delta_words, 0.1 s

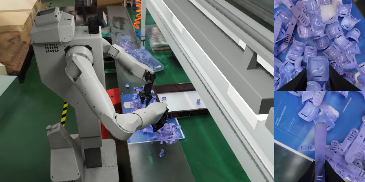R 124 1232 1338, -15 97 18, 80 1 60, 14. L 57 1209 1593, -19 93 -33, -87 -1 49, 31. Camera 1304, 0 56 83, 100 0 0

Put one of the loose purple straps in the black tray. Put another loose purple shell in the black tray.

R right 22 up 17 away 25 cw 5 close 14 L right 15 up 11 away 9 ccw 2 close 18
